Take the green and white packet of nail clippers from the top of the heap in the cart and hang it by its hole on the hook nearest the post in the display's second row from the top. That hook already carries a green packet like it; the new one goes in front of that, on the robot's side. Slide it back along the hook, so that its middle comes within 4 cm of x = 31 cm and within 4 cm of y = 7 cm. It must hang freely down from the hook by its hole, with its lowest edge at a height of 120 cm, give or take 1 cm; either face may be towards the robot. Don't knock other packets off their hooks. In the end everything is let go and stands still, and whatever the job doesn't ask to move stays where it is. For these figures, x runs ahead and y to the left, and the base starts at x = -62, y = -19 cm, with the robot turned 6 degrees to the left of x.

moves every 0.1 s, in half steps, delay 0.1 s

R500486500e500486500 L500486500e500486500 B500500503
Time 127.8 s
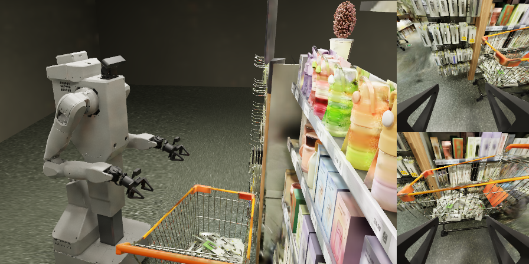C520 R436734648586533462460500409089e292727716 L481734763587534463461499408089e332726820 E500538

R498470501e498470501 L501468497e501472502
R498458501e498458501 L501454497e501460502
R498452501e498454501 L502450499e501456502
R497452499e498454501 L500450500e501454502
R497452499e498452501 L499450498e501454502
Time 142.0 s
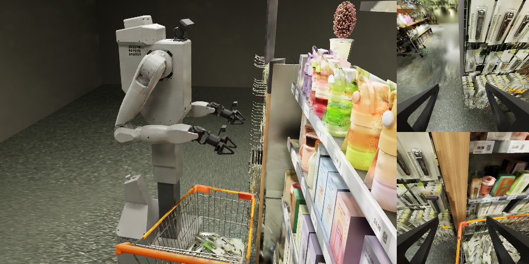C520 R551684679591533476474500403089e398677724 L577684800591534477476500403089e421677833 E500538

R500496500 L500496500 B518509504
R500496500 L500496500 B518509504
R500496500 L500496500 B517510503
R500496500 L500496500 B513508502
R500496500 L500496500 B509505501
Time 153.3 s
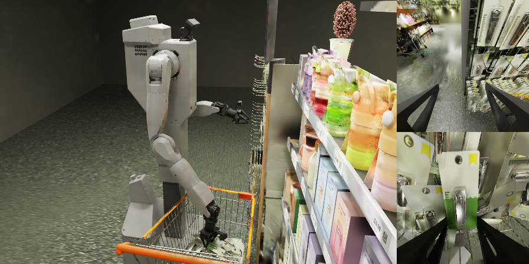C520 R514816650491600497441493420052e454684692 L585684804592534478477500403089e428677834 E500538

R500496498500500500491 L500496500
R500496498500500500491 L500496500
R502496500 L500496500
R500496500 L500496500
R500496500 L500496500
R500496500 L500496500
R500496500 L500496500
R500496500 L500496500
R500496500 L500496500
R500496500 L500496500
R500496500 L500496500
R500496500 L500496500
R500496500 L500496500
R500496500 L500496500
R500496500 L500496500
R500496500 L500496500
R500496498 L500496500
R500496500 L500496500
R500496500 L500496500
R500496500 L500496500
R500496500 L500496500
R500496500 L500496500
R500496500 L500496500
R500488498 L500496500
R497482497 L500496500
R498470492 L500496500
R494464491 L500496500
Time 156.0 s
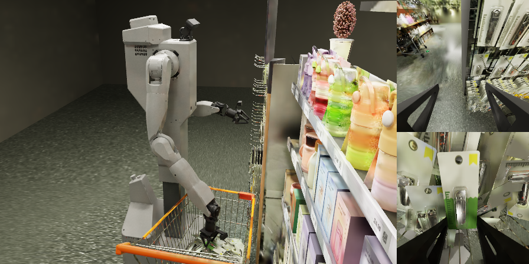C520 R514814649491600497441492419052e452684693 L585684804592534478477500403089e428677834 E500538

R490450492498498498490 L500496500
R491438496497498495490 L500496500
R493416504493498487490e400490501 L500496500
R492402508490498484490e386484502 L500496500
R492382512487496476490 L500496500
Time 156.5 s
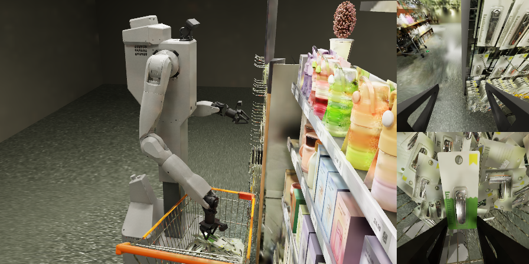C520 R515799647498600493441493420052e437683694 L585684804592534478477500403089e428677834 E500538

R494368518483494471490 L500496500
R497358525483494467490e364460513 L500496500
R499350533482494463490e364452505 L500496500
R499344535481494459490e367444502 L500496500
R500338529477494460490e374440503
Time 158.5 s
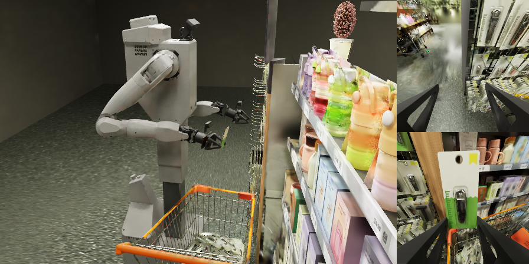C520 R535672673589510456455501411052e377659704 L585684804592534478477500403089e428677834 E500538

R530388524482496465490e528522514 L500496500
R523410522486498472490 L500496500
R520424518489498478490 L502496500
R515444511492498483490 L500496500
R510460506495500489490
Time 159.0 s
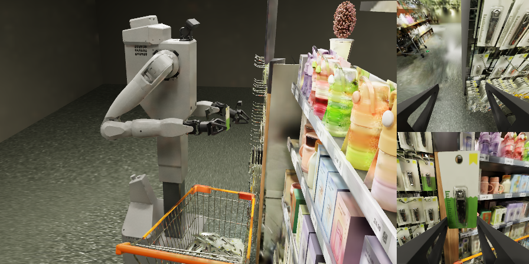C520 R541649678590482460459499409052e382663705 L585684804592534478477500403089e428677834 E500538

R505478503
R500488502 L500496500
R500492500 L502496500
R500492500 L500496500
R500492500
R500492500
R500494500 L500496500
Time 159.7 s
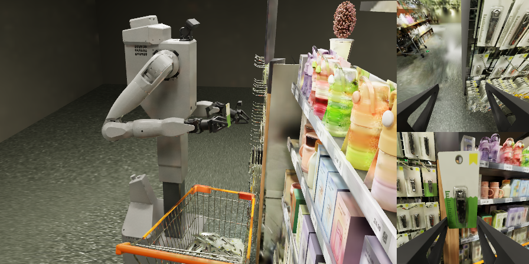C520 R542646679589479460459499409052e384665705 L585684804592534478477500403089e428677834 E500538

R500494500 L500496500
R500496500 L500496500
R500496500 L500496500
L500496500
L500496500
L500496500
L500496500
L500496500
L500496500
R500496500 L500496500
L500496500
L500496500
L500496500
L500496500
hold
L500496500
L500496500
L500496500
R507494513503496505490 L500496500
R514492528504494509490 L500496500
R523486548510490516490 L500496500
R529482557513486520490 L500496500
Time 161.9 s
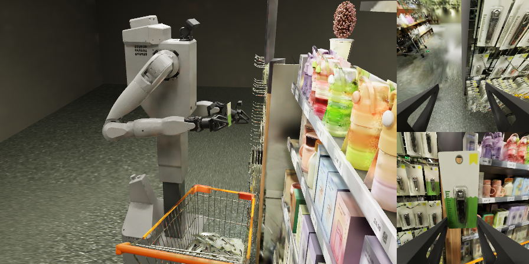C520 R544646683591484461460498408052e386666705 L585684804592534478477500403089e428677834 E500538

R535476566513484522490 L500496500
R540474571513484524490 L500496500
R545472566515484521490 L500496500
R547468555514486517490 L500496500
R548470531508492510490 L500496500
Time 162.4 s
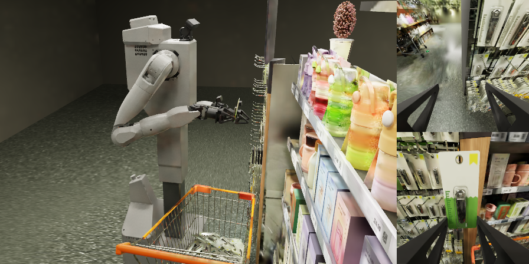C520 R553644699596510473473502404052e397673706 L585684804592534478477500403089e428677834 E500538

R545472511 L500496500
R535480501 L500496500
R524490499 L500496500
R512494499 L500496500
R504496499 L500496500
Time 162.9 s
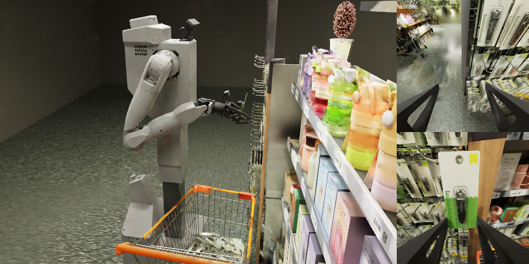C520 R561638701596511475475504403052e410679708 L585684804592534478477500403089e428677834 E500538

L500496500
L500496500
hold
L500496500
L500496500
L500496500
L500496500
L502496500
L500496500
L500496500
hold
L500496500
L500496500
hold
L500496500
hold
hold
L500496500
L500496500
hold
L500496500
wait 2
R504492501 L500496500
R508490500 L500496500
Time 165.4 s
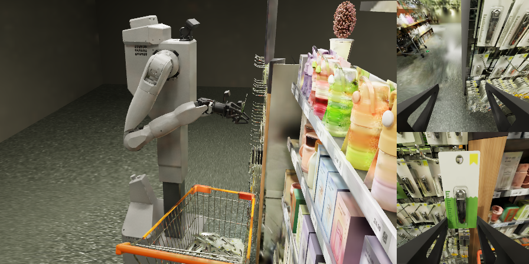C520 R561639702596512476475504403052e411680708 L585684804592534478477500403089e428677834 E500538

R515482501 L500496500
R518476500498500500490 L500496500
R516476500 L500496500
R515480501 L500496500
R510486500 L500496500
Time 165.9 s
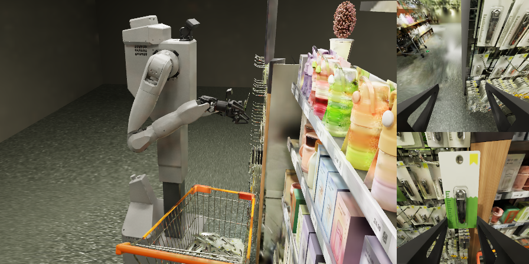C520 R565636702596513476475503403052e417681708 L585684804592534478477500403089e428677834 E500538

R508490500 L500496500
R504490499 L500496500
R502492500 L500496500
R500494500 L500496500
R500494500
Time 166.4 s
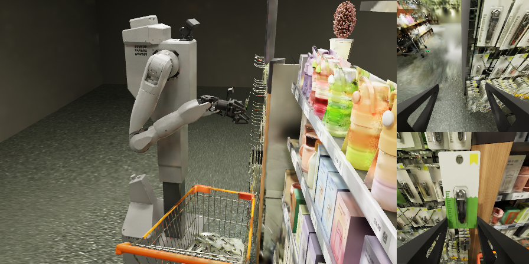C520 R566635702596513476475503403052e419682708 L585684804592534478477500403089e428677834 E500538

R500494500 L500496500
R500494500 L500496500
R500496500 L500496500
L500496500
R500496500 L500496500
R500496500 L500496500
R500496500 L500496500
L500496500
R500496500 L500496500
R500496500 L500496500
R500496500
R500496500 L500496500
R500496500 L500496500
R500496500 L500496500
R500496500 L500496500
R500496500 L500496500
R500496500 L500496500
R500496500 L500496500
L500496500
R500496500 L500496500
R500496500 L500496500
R502492500 L500496500
R504490499 L500496500
R508492498 L500496500
R510494498 L502496500
R514496497 L500496500
R516498497
R514500497
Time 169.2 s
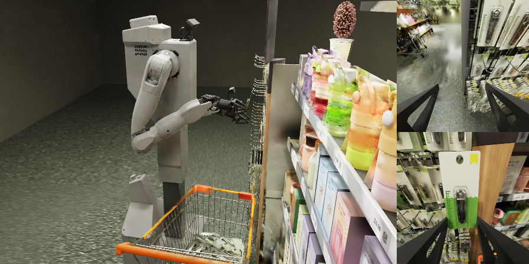C520 R568634701596513476475503403052e422683708 L585684804592534478477500403089e428677834 E500538

R514502497 L500496500
R510502498e511496483 L502496500
R510504498e510496481 L500496500
R511506495
R510504498
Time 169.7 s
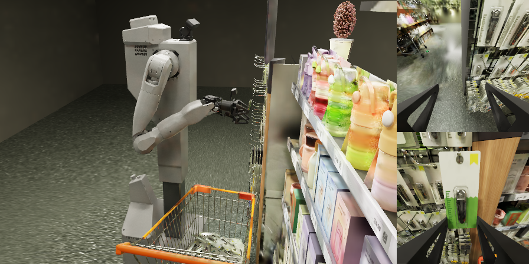C520 R571636701596513476475503403052e424683707 L585684804592534478477500403089e428677834 E500538

R512502497 L500496500
R512500497499500496490 L500496500
R514500497 L500496500
R510500498 L500496500
R510498498497500497490 L500496498
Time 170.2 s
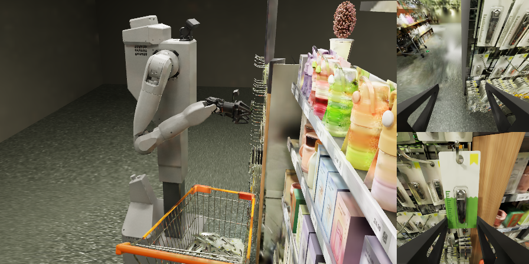C520 R573637700596512475475504403052e426684706 L585684804592534478477500403089e428677834 E500538

R512498497e505496485 L500496500
R514502497499500494490 L500496500
R511498495 L500496500
R511498495497500497490 L500496500
R514496497497500497490 L500496500
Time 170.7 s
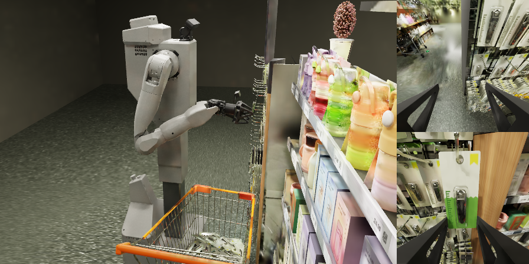C520 R576638700597508475475504403052e427684704 L585684804592534478477500403089e428677834 E500538

R516498497499500494490 L500496500
R514498497
R513498495497500497490 L500496500
R515496495497500495490 L500496500
R515498495497500495490 L500496500
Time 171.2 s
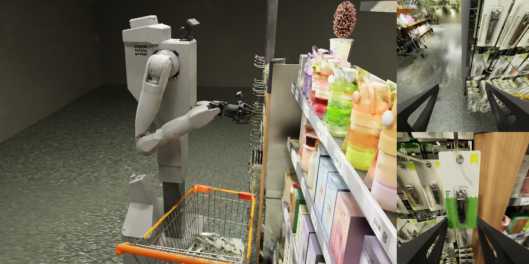C520 R580638699597504475475505403052e429684703 L585684804592534478477500403089e428677834 E500538

R513498495 L500496500
R513496495497500497490 L500496500
R516498497499500494490 L500496500
R516498497499500494490 L500496500
R515498495497500495490 L500496500
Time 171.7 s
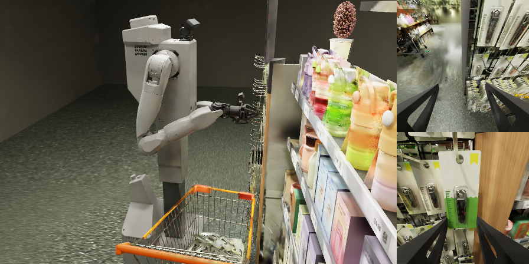C520 R583638698597500475475505403052e432684702 L585684804592534478477500403089e428677834 E500538

R511498495 L500496500
R511498495
R513496495499500496490 L500496500
R510496498 L500496500
R504498499 L500496500
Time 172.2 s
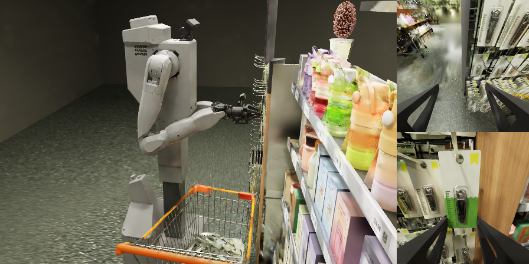C520 R586638698597496475475505403052e434685702 L585684804592534478477500403089e428677834 E500538

L500496500
L500496500
L500496500
L500496500
L500496500
L500496500
L500496500
L500496500
L500496500
L500496500
L500496500
L500496500
L500496500
L500496500
L500496500
R500496500 L500496500
hold
L500496500
L500496500
R500496500
L500496500
R500496500 L500496500
L500496500
R500496500 L500496500
R500496500500500500515
R500496500500500500515 L500496500
R498496500500500500511 L502496500
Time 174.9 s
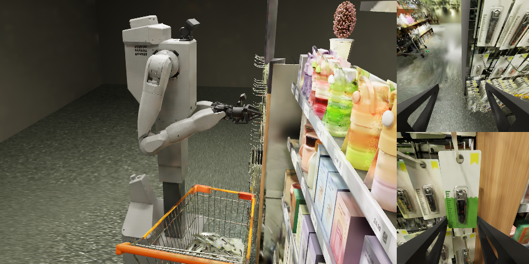C520 R586638698597496475475505403059e434684702 L585684804592534478477500403089e428677834 E500538

R496496501 L500496500
R479496505
R463494508
R436496514 L500496500
R420498518 L500496500
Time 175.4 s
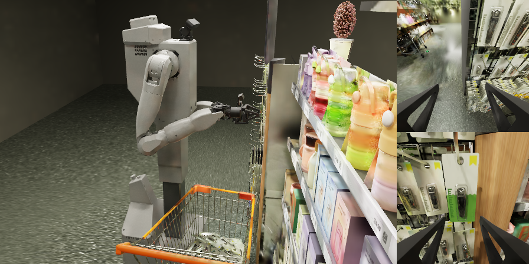C520 R582638698597496475475505403065e429684702 L585684804592534478477500403089e428677834 E500538

R416500518 L500496500
R420502518 L500496500
R433500513 L500496500
R445500512
R463500508
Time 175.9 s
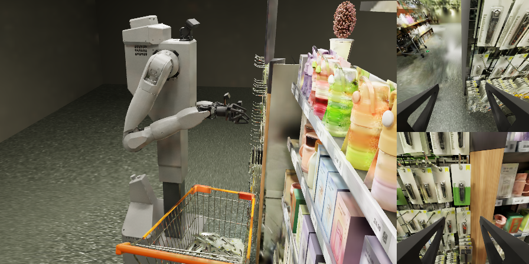C520 R564639702597496475475505403065e410679702 L585684804592534478477500403089e428677834 E500538

R477496505 L500496500
R488494503 L502496500
R494494501 L500496500
R498494500 L500496500
R498494500
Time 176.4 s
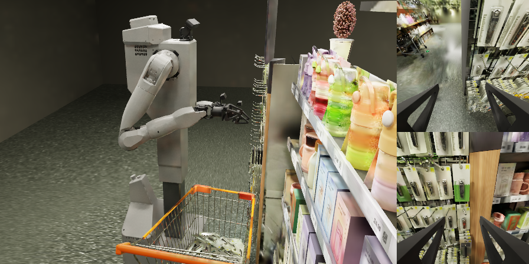C520 R560639703597496475476504403065e405676702 L585684804592534478477500403089e428677834 E500538

R500494500 L500496500
R500494500
R500494500 L500496500
R498494500
R500496500 L500496500
L500496500
L500496500
L500496500
L500496500
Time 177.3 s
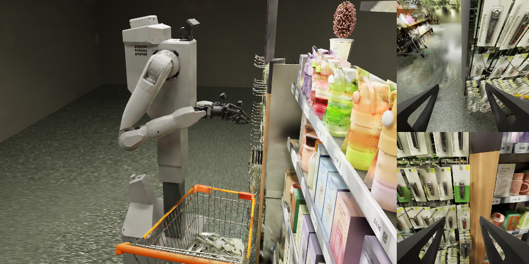C520 R560639703597496475475505403065e405676702 L585684804592534478477500403089e428677834 E500538

L500496500
R500496500 L500496500
hold
R500496500 L500496500
R500496500
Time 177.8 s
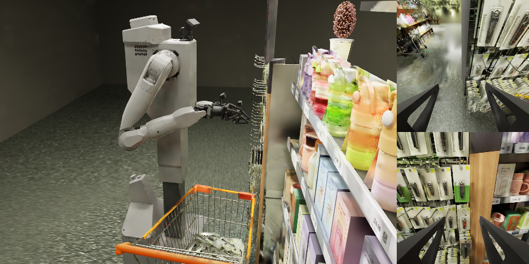C520 R560639703597496475475505403065e405676702 L585684804592534478477500403089e428677834 E500538

L500496500
hold
L500496500
R500496500 L500496500
R500496500 L500496500
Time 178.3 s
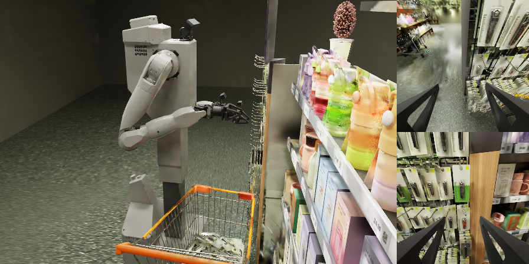C520 R560639703597496475475505403065e405676702 L585684804592534478477500403089e428677834 E500538

hold
R500496500 L500496500
L500496500
R500496500 L500496500
R500496500 L500496500
R500496500 L500496500
R500496500 L500496500
hold
R500496500 L500496500
L500496500
R500496500 L500496500
R500496500 L500496500
done
